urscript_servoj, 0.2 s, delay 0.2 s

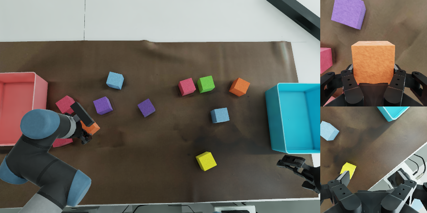R joints -204 -113 97 -72 -91 17, 326 -413 332, -4 1 -100, -67 -74 2, 85. L joints -209 -84 118 -124 -90 20, 473 295 138, 0 0 -100, -75 -66 0, 57. Camera 433 4 872, 18 -3 -98, -1 -100 3
servoj([-3.5689, -1.9759, 1.7017, -1.2539, -1.5824, 0.3008]) # right
rq_move(0) # right
servoj([-3.6545, -1.4661, 2.0588, -2.1560, -1.5704, 0.3410]) # left
rq_move(84) # left

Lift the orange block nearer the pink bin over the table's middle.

servoj([-3.6562, -1.4720, 2.0552, -2.1549, -1.5693, 0.3397]) # left
rq_move(204) # left
